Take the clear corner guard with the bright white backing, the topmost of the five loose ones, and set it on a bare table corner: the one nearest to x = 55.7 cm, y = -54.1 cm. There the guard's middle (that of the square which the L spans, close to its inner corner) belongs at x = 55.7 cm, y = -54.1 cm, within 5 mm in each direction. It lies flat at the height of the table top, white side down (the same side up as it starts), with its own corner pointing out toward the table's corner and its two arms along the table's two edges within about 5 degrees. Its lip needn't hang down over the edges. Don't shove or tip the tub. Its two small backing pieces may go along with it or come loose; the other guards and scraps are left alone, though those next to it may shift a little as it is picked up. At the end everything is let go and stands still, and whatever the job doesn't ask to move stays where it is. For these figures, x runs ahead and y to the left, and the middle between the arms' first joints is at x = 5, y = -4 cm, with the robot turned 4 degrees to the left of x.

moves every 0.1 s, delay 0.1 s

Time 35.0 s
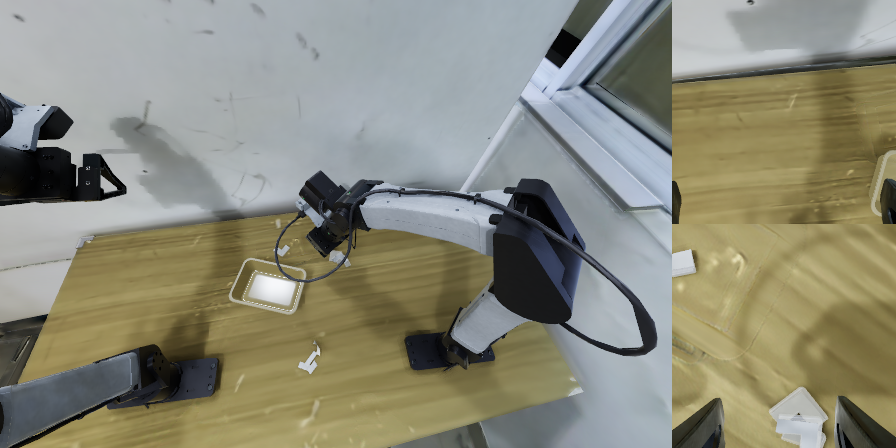C557 R499640329477595523569499572056 L403580317496588547599499510098

R504505498499492498500
R507508497498484497500
R510513496498477496500
R512516495498474495500
R515521495497472493500
R516525493496471492500
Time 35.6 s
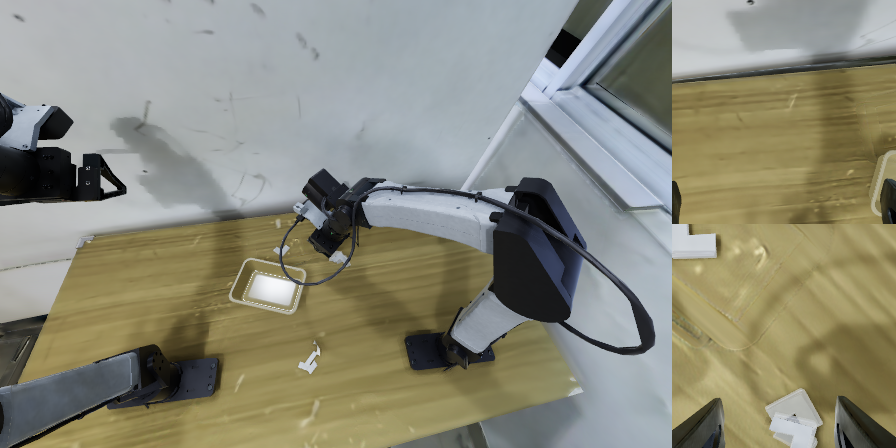C557 R499640328474595518554499584056 L403580317496588547599499510098

R515530492496470492500
R514533492495470491500
R513534492495475492495
R512532494496481493495
R510528496497486495500
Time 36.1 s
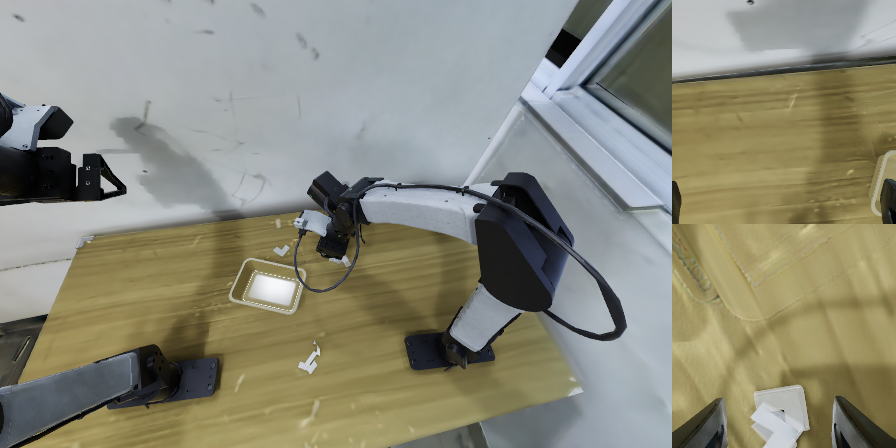C557 R501645326476597508526498597054 L403580317496588547599499510098

R510527497497490496500
R510528497496492496500
R511529496496494495500
R512530495496496495500
R512528495496498496500
